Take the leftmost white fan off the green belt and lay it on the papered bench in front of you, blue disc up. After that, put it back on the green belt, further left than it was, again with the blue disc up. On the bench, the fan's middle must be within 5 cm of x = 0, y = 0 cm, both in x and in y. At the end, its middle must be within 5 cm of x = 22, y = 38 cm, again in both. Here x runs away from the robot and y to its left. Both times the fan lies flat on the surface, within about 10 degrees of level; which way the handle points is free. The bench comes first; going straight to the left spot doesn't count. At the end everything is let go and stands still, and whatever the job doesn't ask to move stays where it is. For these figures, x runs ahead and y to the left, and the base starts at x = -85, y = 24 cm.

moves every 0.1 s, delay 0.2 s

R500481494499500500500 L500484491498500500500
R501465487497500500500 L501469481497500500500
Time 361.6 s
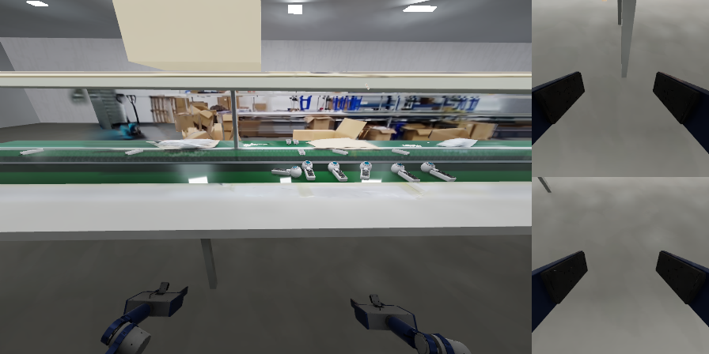C524 R599691362503569572600499497086e598639234 L404686371502565576600500497086e395639239 E500524

R502454484496500501500 L501460475495500500500
R501446483495500501500 L501454471493500500500
R502443486495500500500 L501449475493500500500
R502441490495500500500 L501446480493499500500
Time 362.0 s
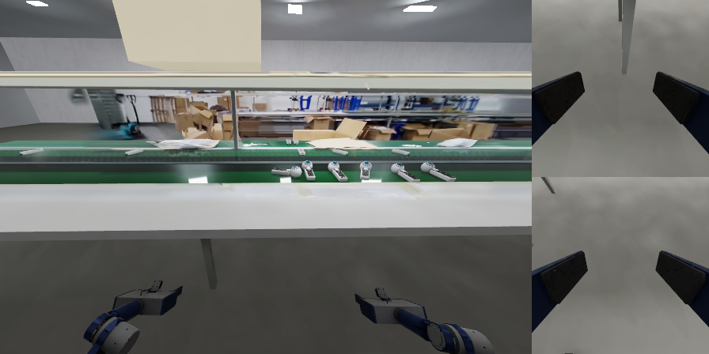C524 R599672356502573568600499498086e600638237 L404669361502570571600500498086e393638241 E500524

R502444494495500501500 L501447488494499500500
R501446498496501501500 L501449494494500499500
R501453499497501500500 L500455497495500499500
R501458501498500500500 L501458501498500500500
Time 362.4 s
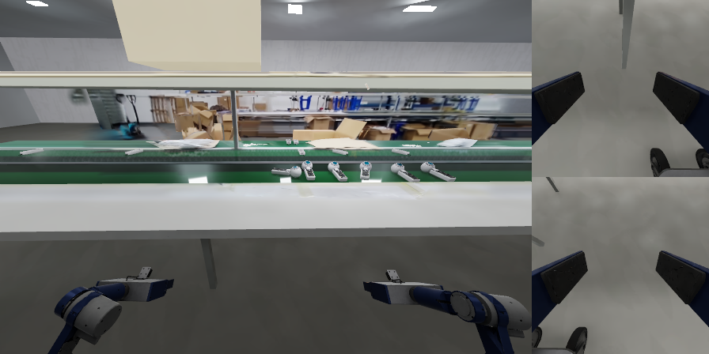C524 R599647353502577563600499498086e604636251 L404647354501578563600500498086e392637254 E500524

R501478500 L501477501
R501495500 L500494501
hold
hold
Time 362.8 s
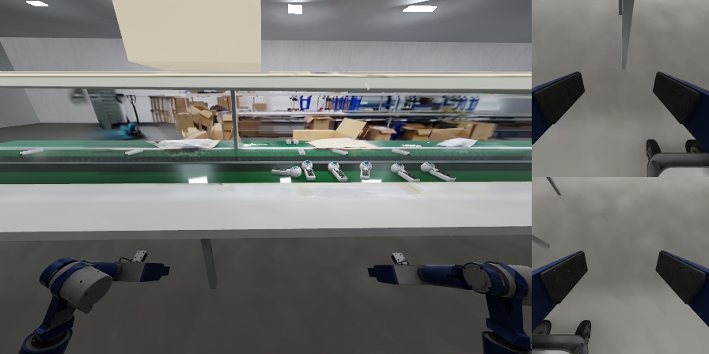C524 R599635353502578563600498499086e606631263 L404636355501579562600500498086e393632267 E500524

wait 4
R500493500e500493501 L501493500e501493501
R500486500e500486501 L501486500e501486501
R500482500e500482500 L500482500e500482501
R500482500e500481500 L500482500e500481500
R500483500e500482500 L500482500e500482500
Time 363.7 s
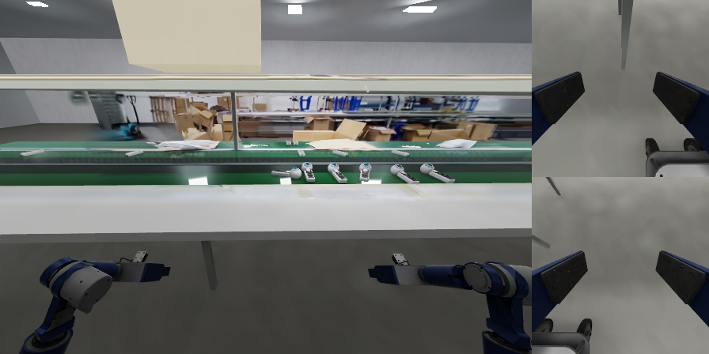C524 R599636353502578562600499498086e606632263 L404636355501579562600500498086e393633267 E500524

R500482500e500482500 L500482500e500482501
R500482500e500482501 L500482500e500482500
R500482500e500482500 L500482500e500482500
R500483500e500482500 L500482500e500482500
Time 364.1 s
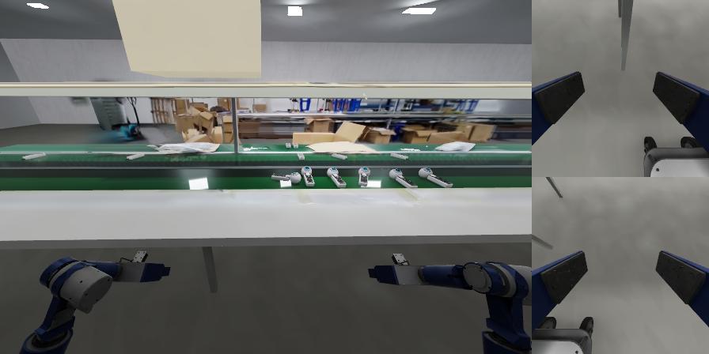C524 R599636353502578562600499498086e606632263 L404636355501579561600500498086e393633267 E500524

R500483500e500482500 L500482500e500482500
R500482500e499482500 L500482500e500482500
R500482500e499482501 L500483500e500482500
R500482500e500482500 L500483500e500482500
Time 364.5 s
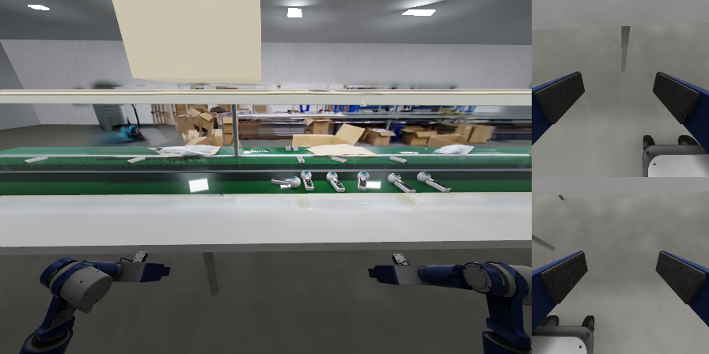C524 R599636353502578562600499498086e606632263 L404636355501579561600500498086e393633267 E500524

R500482500e500482500 L500482500e500482501
R500483500e500482500 L500482500e500482501
R500483500e500482500 L500482500e500482501
R500482500e500482500 L500482500e501482501
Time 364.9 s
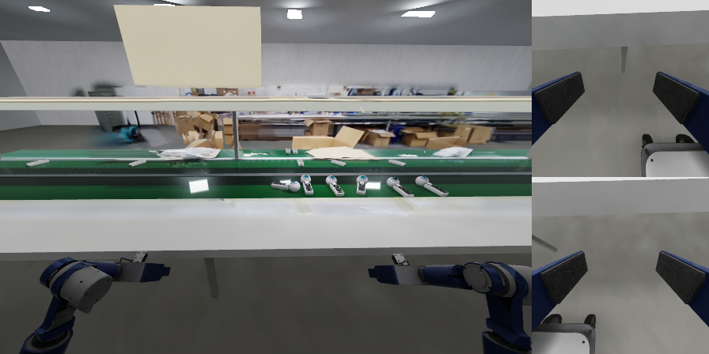C524 R599636353502579562600499498086e606632263 L404636355501579562600500498086e393633267 E500524

R500482500e500482500 L500482500e501482500
R500482500e500482500 L500482500e500481500
R500482500e500482500 L500482500e500482501
R500483500e500482500 L500482500e500482501
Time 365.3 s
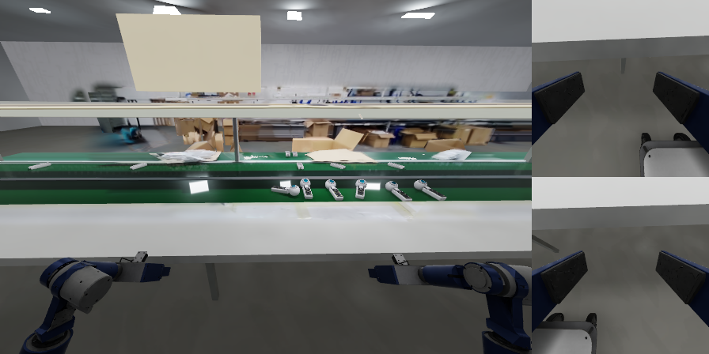C524 R599636353502579562600499498086e606632263 L404636355501579561600500498086e393633267 E500524

R500483500e500482500 L500482500e500482500
R500482500e500482500 L500482500e500482500
R500482500e500482500 L500483500e500482500
R500482500e500482500 L500483500e500482500
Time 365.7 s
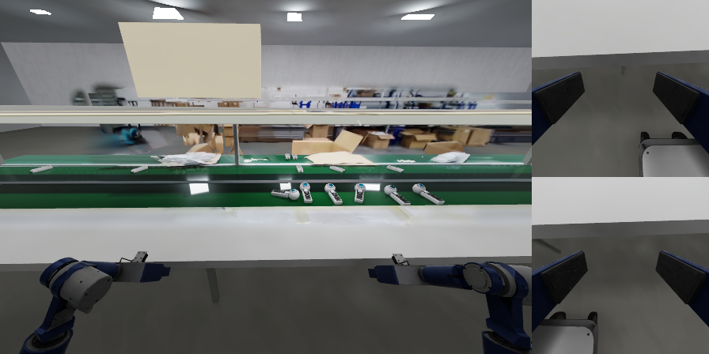C524 R599636353502579562600499498086e606632263 L404637354501579561600500498086e393633267 E500524

R500482500e500482500 L500482500e500482501
R500482500e500482500 L500482500e500481501
R500483500e500482500 L500482500e500482501
R500483500e500482500 L500482500e500482501
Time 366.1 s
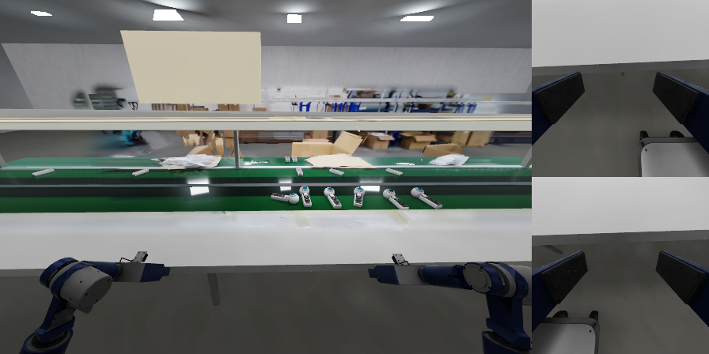C524 R599636353502579562600499498086e606632263 L404636355501579561600500498086e393633267 E500524

R500482500e500482500 L500482500e500482500
R500482500e500482500 L500482500e500481500
R500482500e500482500 L500482500e500482500
R500489500e500489500 L500489500e500489501
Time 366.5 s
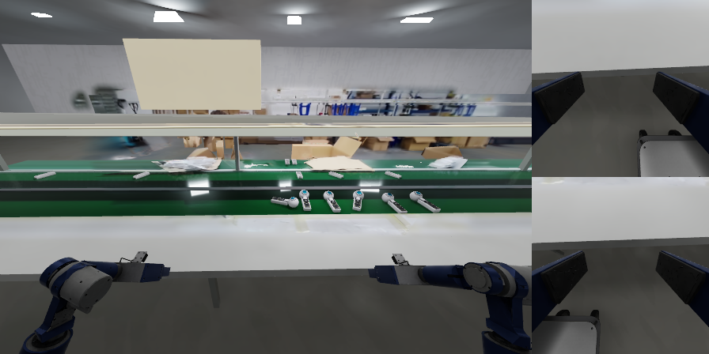C524 R599636353502579562600499498086e606633263 L404636354501579561600500498086e393634267 E500524

R500497500e500496500 L500496500e500496501
Re500499500 Le500499500
Re499499501 Le500499500
Re499499501 Le500499500
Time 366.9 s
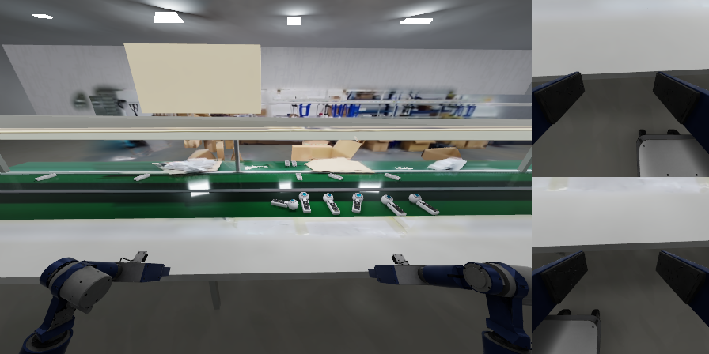C524 R600636353502578562600499498086e606632264 L404636354501579561600500498086e393633267 E500524

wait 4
B505499504
B509498507
B514497508
B517496510
B518496510
B519496511
B518496511
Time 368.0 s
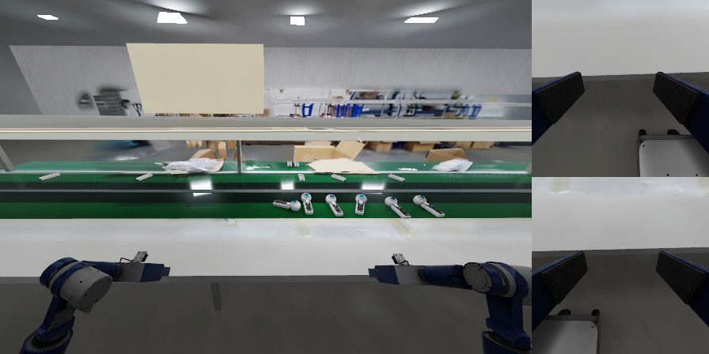C524 R600636353502578562600499498086e606632263 L404636354501579561600500498086e393633267 E500524

B518496511
B518496511
B518496510
B518496510
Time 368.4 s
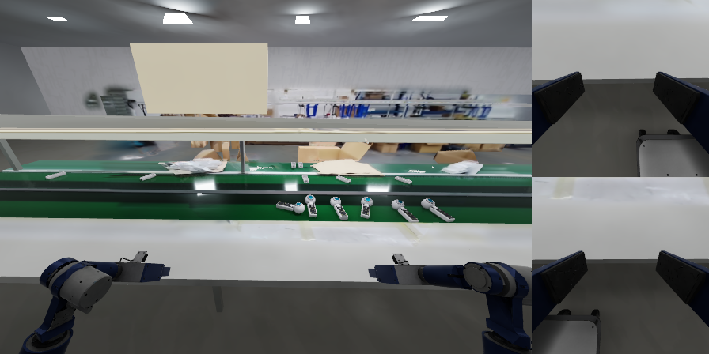C524 R600636353502578562600499498086e606632263 L404636354501579561600500498086e393633267 E500524

B518496510
B518496511
B518496511
B519496511
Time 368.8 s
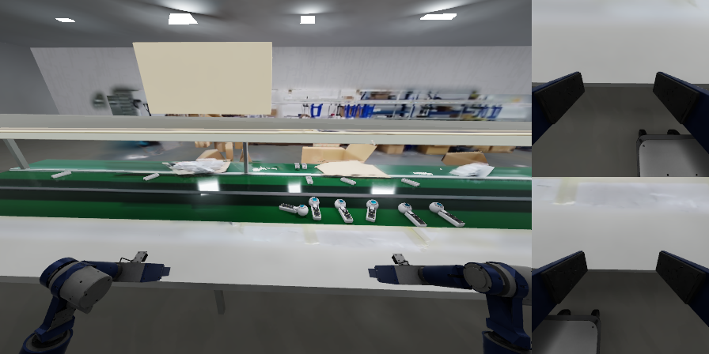C524 R600636353502578562600499498086e606632263 L404636354501579561600500498086e393633267 E500524

B519496511
B519496510
B518496510
B518496511
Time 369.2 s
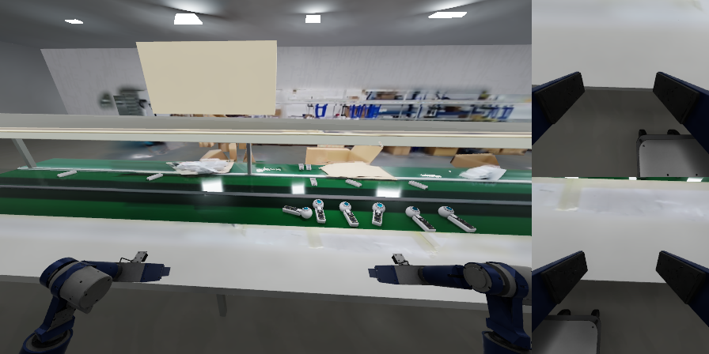C524 R600636353502578562600499498086e606632263 L404636354501579561600500498086e393633267 E500524

B518496511
B518495511
B518495510
B518495510
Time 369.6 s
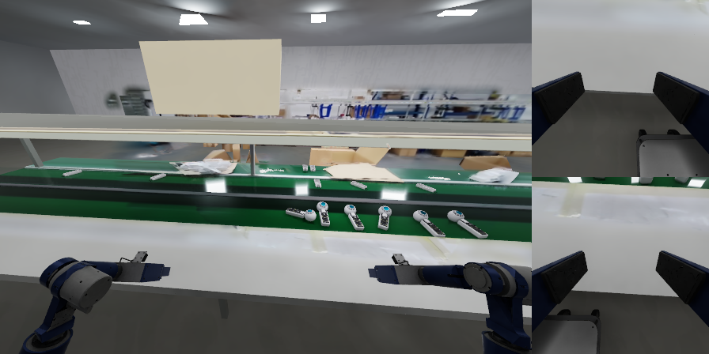C524 R600636353502578562600499498086e606632263 L404636354501579561600500498086e393633267 E500524

B518496510
B518496511
B518496511
B518496511
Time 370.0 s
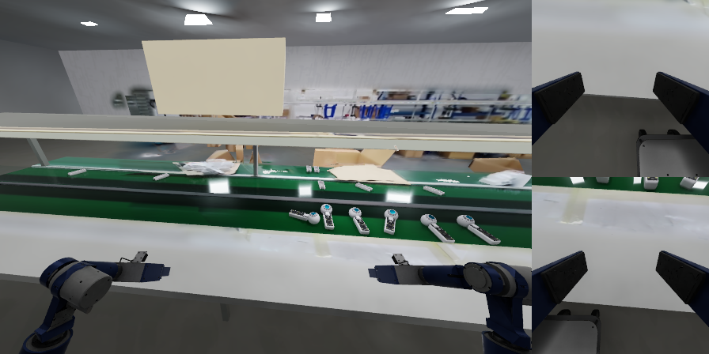C524 R600636353502578562600499498086e606632263 L404636354501579561600500498086e393633267 E500524

B518496511
B518496510
B518496510
B518496511
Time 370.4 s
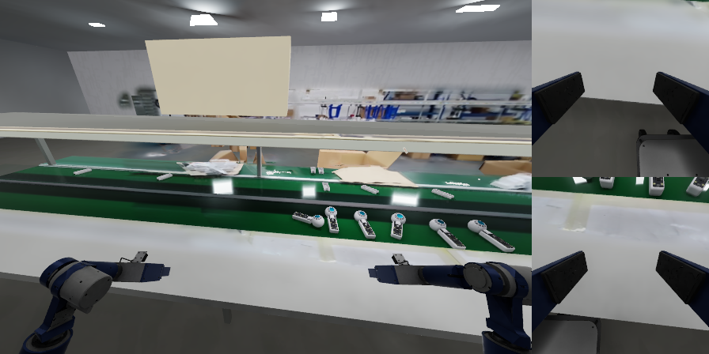C524 R600636353502578562600499498086e606632263 L404636354501579561600500498086e393633267 E500524

B518496511
B518496511
B518496511
B518496510
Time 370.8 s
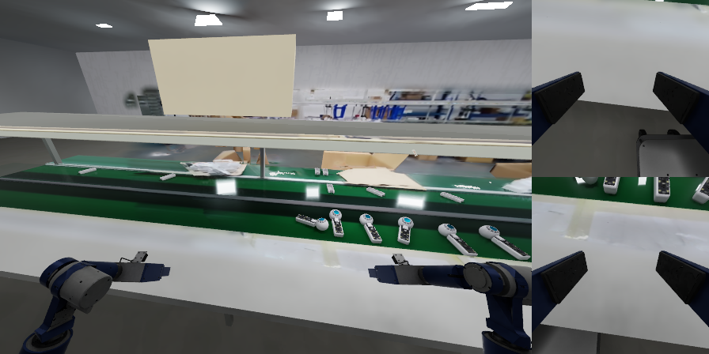C524 R600636353502578562600499498086e606632263 L404636354501579561600500498086e393633267 E500524

B518496510
B518495510
B518495511
B518496511
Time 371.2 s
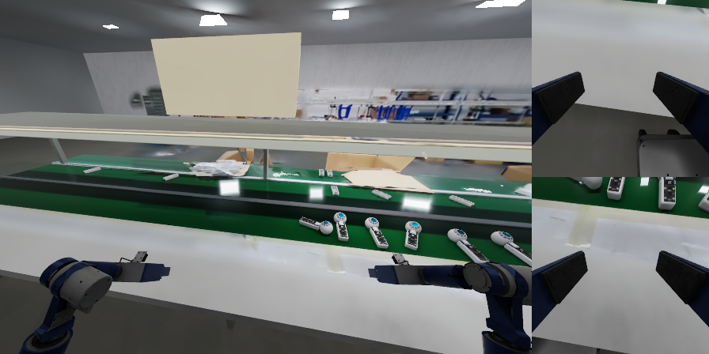C524 R600636353502578562600499498086e606632263 L404636354501579561600500498086e393633267 E500524

B518496511
B518496511
B518496510
B518496510
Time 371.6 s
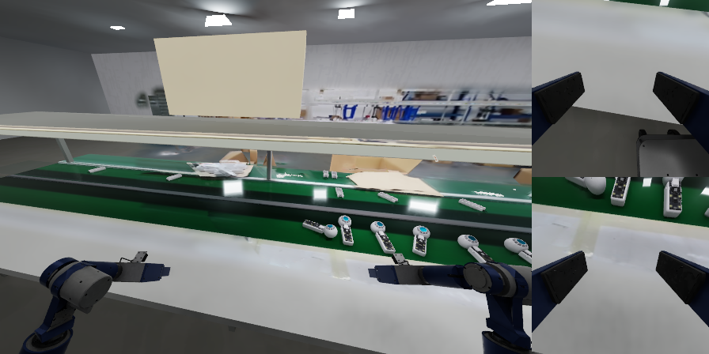C524 R600636353502578562600499498086e606632263 L404636354501579561600500498086e393633267 E500524

B518496510
B518496511
B518497511
B518497511
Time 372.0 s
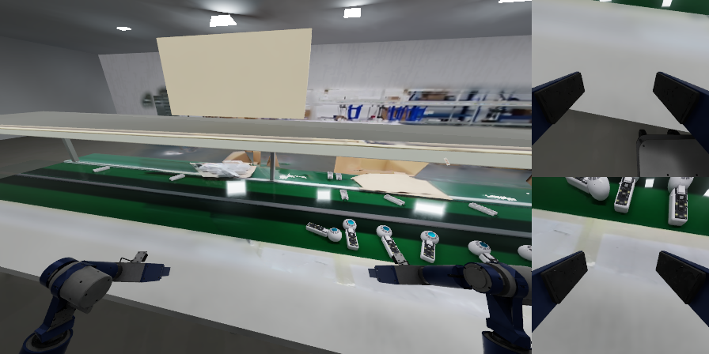C524 R600636353502578562600499498086e606632263 L404636354501579561600500498086e393633267 E500524

B518497511
B519497510
B519497510
B519497510
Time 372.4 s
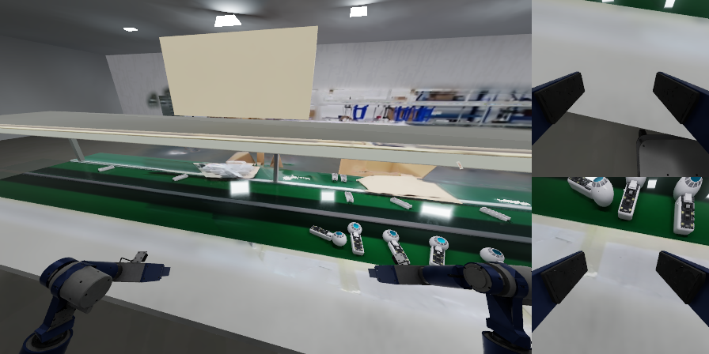C524 R600636353502578562600499498086e606632263 L404636354501579561600500498086e393633267 E500524

B519497511
B518497511
B518498511
B518498511
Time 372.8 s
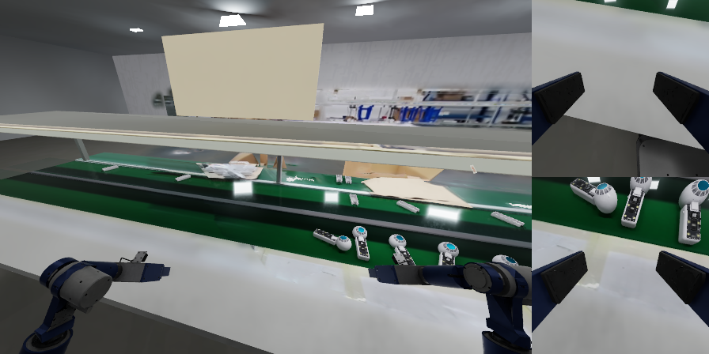C524 R600636353502578562600499498086e606632263 L404636354501579561600500498086e393633267 E500524

B518498511
B519497511
B519497510
B519497510
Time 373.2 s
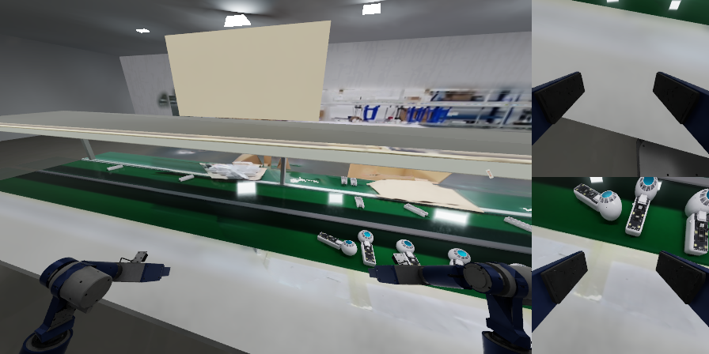C524 R600636353502578562600499498086e606632263 L404636354501579561600500498086e393633267 E500524

B518497510
B518497511
B518498511
B518498511
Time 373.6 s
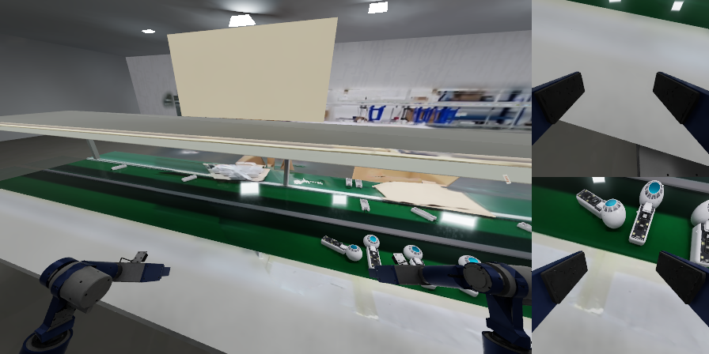C524 R600636353502578562600499498086e606632263 L404636354501579561600500498086e393633267 E500524

B514499508
B509499504
hold
hold
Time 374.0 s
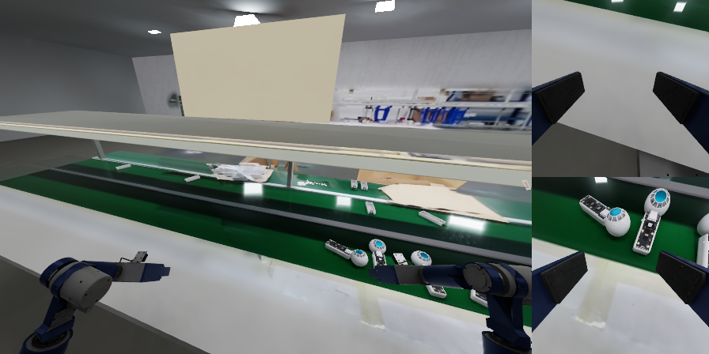C524 R600636353502578562600499498086e606632262 L404636354501579561600500498086e393633267 E500524

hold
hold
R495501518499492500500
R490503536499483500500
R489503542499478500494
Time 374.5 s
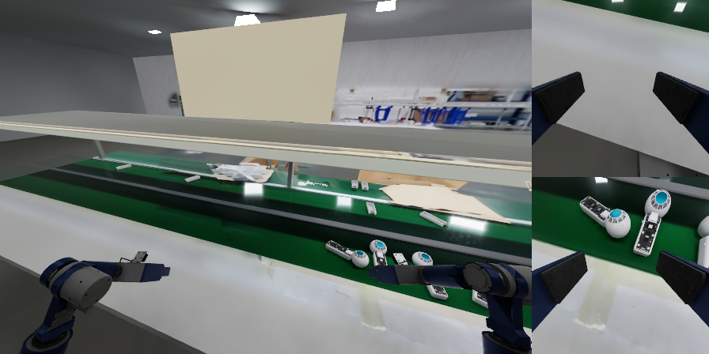C524 R599637356499579561600499503086e608630266 L404636354501579561600500498086e393633267 E500524

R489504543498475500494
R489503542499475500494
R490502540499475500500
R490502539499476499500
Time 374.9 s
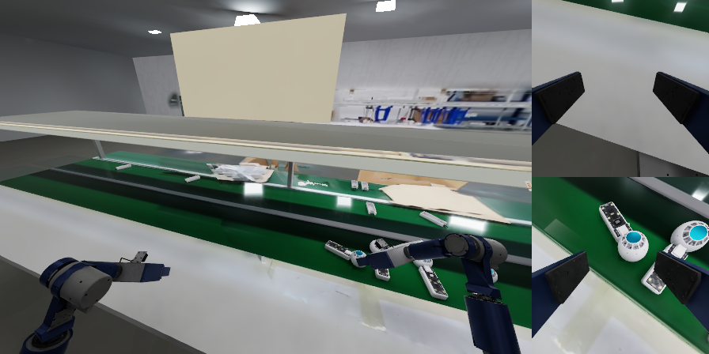C524 R594639374477581555592499540078e612621277 L404636354501579561600500498086e393633267 E500524

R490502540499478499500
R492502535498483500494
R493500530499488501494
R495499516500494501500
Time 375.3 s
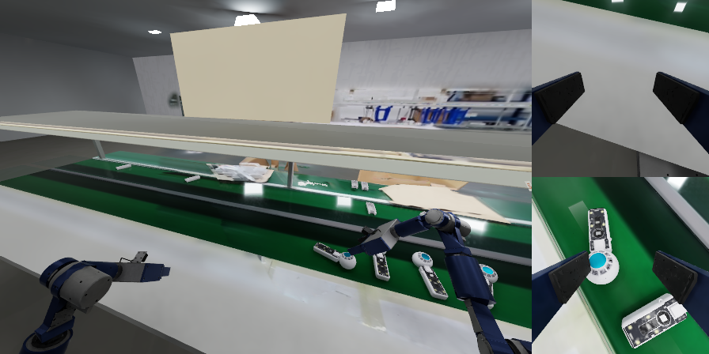C524 R591642391462582542574499568074e615608291 L404636354501579561600500498086e393633267 E500524

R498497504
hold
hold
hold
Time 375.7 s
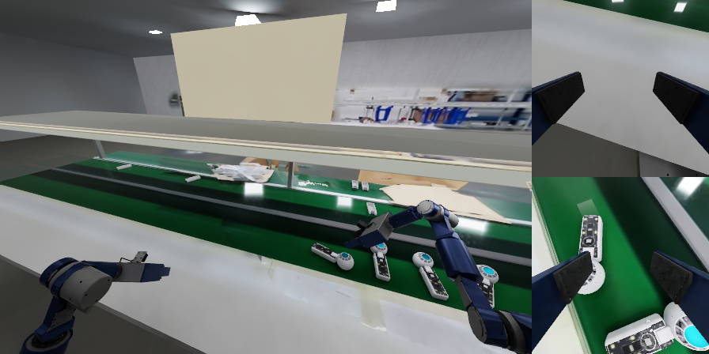C524 R590641395460582541570499571072e613601297 L404636354501579561600500498086e393633267 E500524

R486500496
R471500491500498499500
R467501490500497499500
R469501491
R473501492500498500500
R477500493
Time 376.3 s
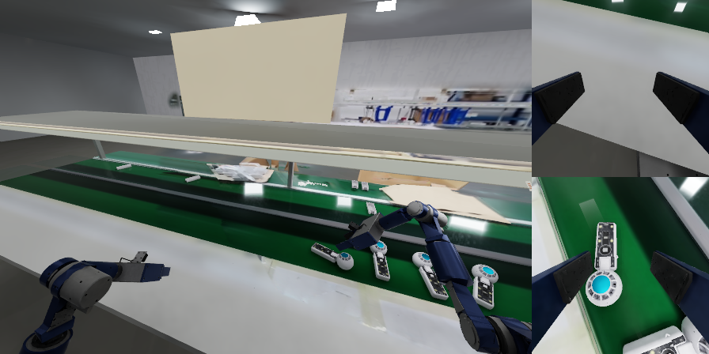C524 R577641392459582540568499573072e609605296 L404636354501579561600500498086e393633267 E500524

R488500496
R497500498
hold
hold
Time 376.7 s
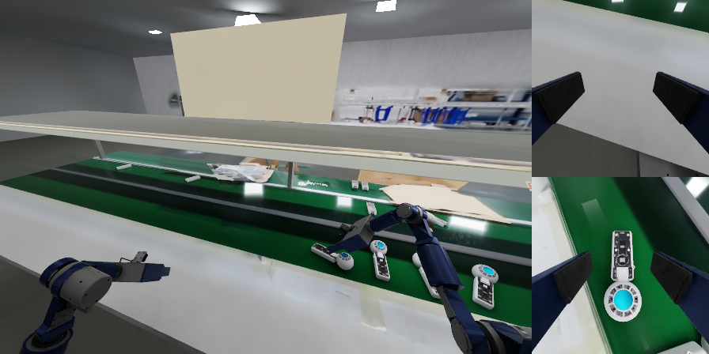C524 R570641390458582539567499574072e606607295 L404636354501579561600500498086e393633267 E500524

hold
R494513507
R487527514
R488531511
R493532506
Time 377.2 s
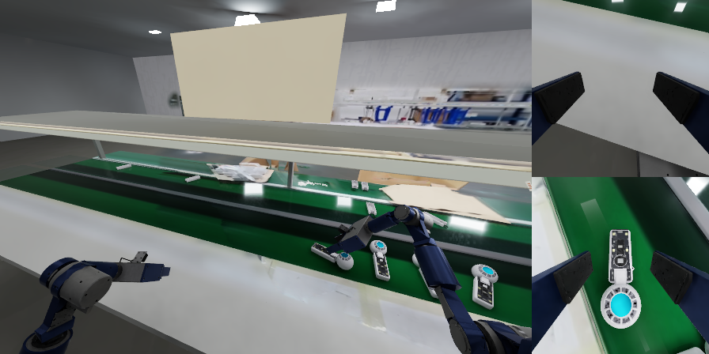C524 R568648393458582539567499574072e604608295 L404636354501579561600500498086e393633267 E500524

R497526503
R499520500
R500510500500499500460
R500502500500499500460
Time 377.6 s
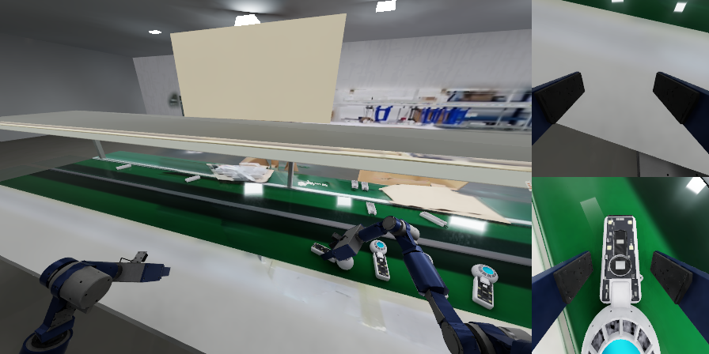C524 R567659395459582539567499574072e601609295 L404636354501579561600500498086e393633267 E500524

R500499500500500500460
R500499500500500500460
R500499500500500500460
R499499500500500500460
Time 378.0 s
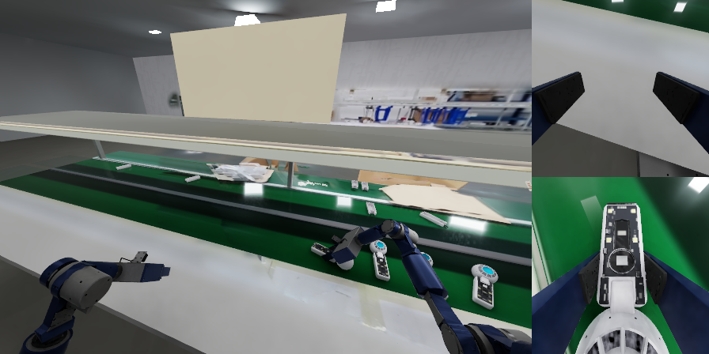C524 R567660394458583538567499575043e601609294 L404636354501579561600500498086e393633267 E500524

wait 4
R501484499
R502468497
R510464483
R518467468500501500490
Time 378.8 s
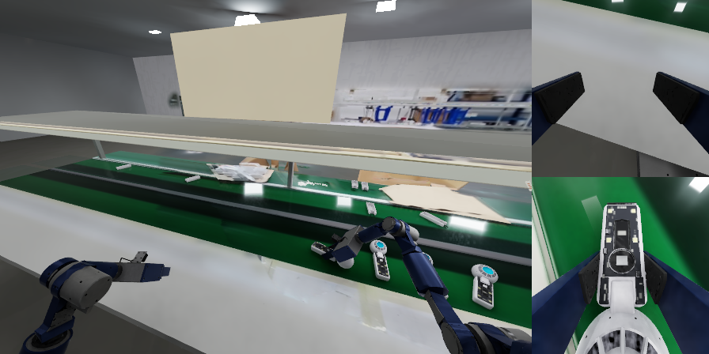C524 R567654393458583538567499575043e603610293 L404636354501579561600500498086e393633267 E500524

R524484457500503500490
R528499450500503500490
R530504447499504499490
R529502448500504500490
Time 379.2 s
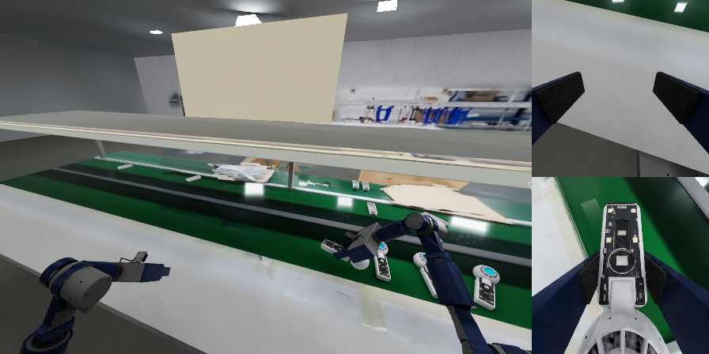C524 R574644379459582540569499573043e609615286 L404636354501579561600500498086e393633267 E500524

R528503447500504500490
R529503447499505500490
R528502449500504499490
R527502450500503499490
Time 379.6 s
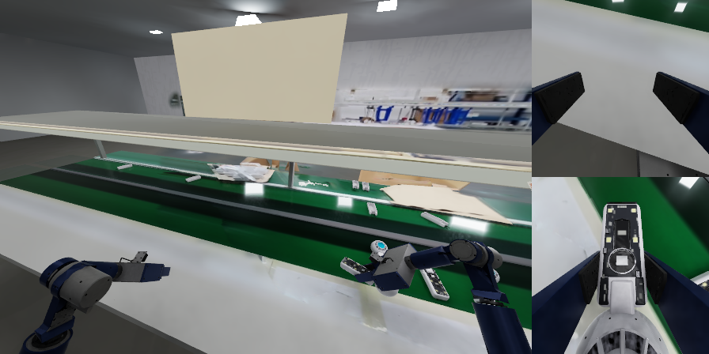C524 R587645353462582543574500567043e619626265 L404636354501579561600500498086e393633267 E500524

R524505455499503500490
R522508460499503500490
R517514469e505505460
R512520476e502504463
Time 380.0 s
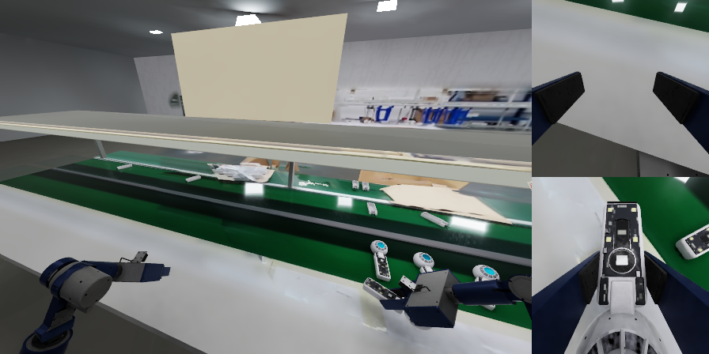C524 R598647333464582544577500564044e623630248 L404636354501579561600500498086e393633267 E500524

R507519486
R503518493
R501510497
R500503499
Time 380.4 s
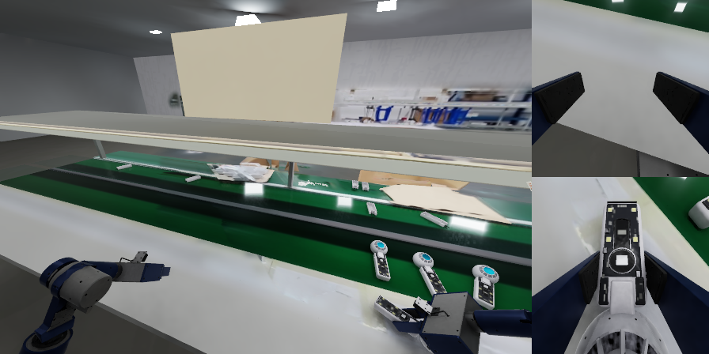C524 R601654327464582544577499564044e624632237 L404636354501579561600500498086e393633267 E500524

hold
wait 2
R500501500
R500502500
R500503500
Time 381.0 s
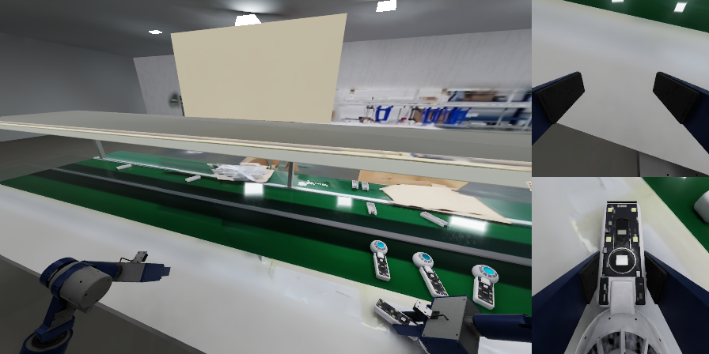C524 R601656326465583544577499564044e623633235 L404636354501579561600500498086e393633267 E500524

R500503500
R500503500
R500504500
R500504500
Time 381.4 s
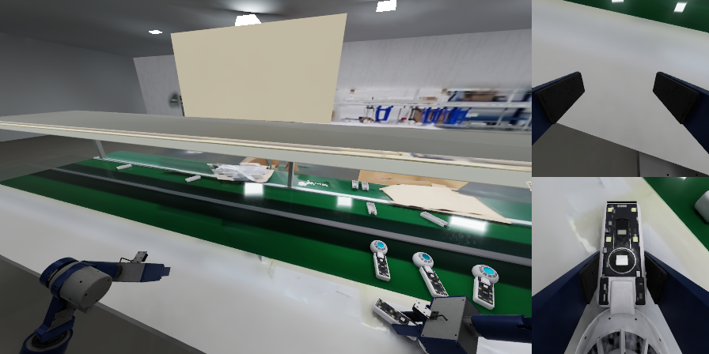C524 R601657327464582544577499564044e622633234 L404636354501579561600500498086e393633267 E500524

R500503500
R500500500
R500500500
hold
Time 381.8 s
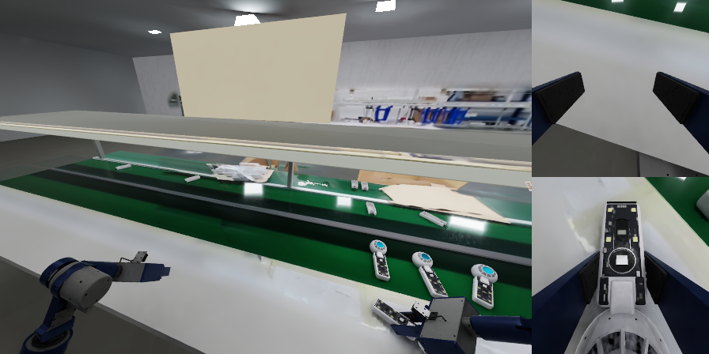C524 R601658327464582544577499564044e622633234 L404636354501579561600500498086e393633267 E500524

R500499499
R501499499
hold
R500499500500500500530
R500499499500500500530
R500500500500500500520
hold
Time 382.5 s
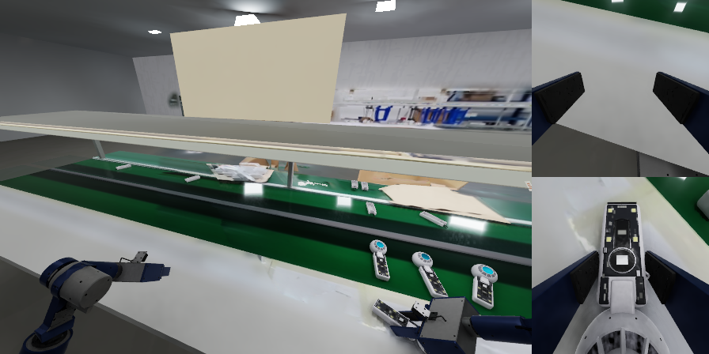C524 R601658327464582544577499564063e622633234 L404636354501579561600500498086e393633267 E500524

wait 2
R501488498
R502476497
R505471494
R508470491
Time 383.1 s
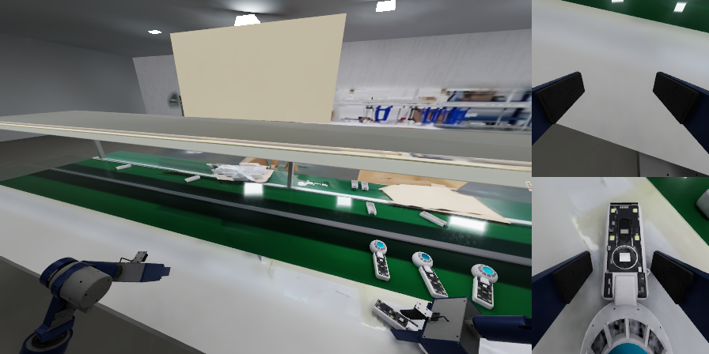C524 R601654326464582544577500564073e624632235 L404636354501579561600500498086e393633267 E500524

R510475490
R510479490
R506489494
R501497499
